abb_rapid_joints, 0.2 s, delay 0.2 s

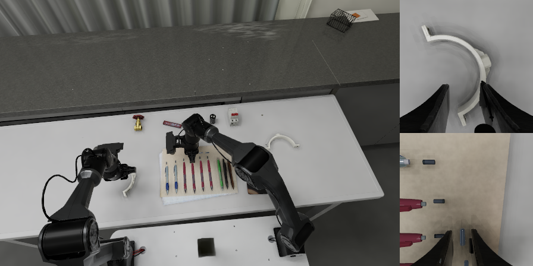R joints 40 131 -107 3 67 -50, 356 30 27, 3 2 -100, 100 1 3, 13. L joints 1 79 -45 -4 43 2, 261 294 87, 27 1 -96, 2 -100 0, 29. Camera -109 9 942, 52 -2 -85, -8 -100 -2
T_ROB_R: MoveAbsJ [39.8,131.4,-107.1,2.7,66.7,-50.5], vmax, fine, tool0;
T_ROB_R: g_MoveTo 13.0;
T_ROB_L: MoveAbsJ [1.3,79.3,-44.9,-4.3,43.1,2.2], vmax, fine, tool0;
T_ROB_L: g_MoveTo 29.0;

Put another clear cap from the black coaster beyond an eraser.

T_ROB_R: MoveAbsJ [38.2,120.2,-92.2,2.5,62.8,-42.2], vmax, fine, tool0;
T_ROB_R: g_MoveTo 20.3;
T_ROB_L: g_MoveTo 30.4;
